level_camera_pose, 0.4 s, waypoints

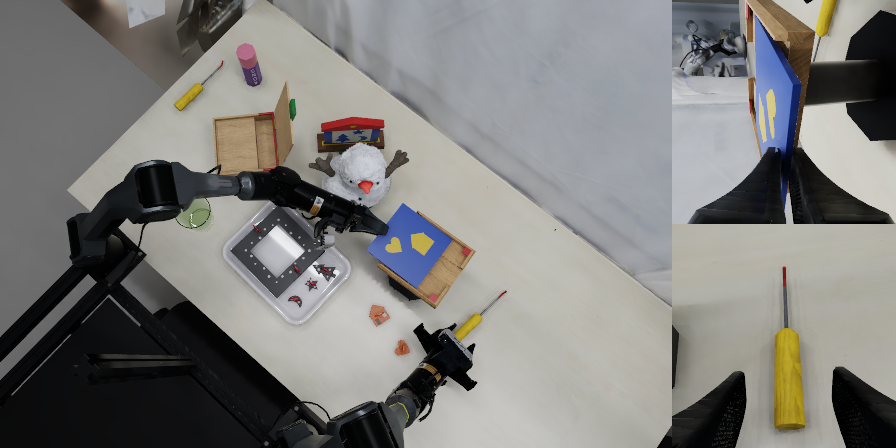R 270 1210 44, 61 58 54, 66 1 -75, 50. L 92 1114 264, 91 25 -34, -22 97 13, 6. Camera 1273, 0 97 24, 100 0 0
R567802261561558554566501425050 L523778316591525466478597513006

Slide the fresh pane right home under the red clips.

L523778316590526466478597513032
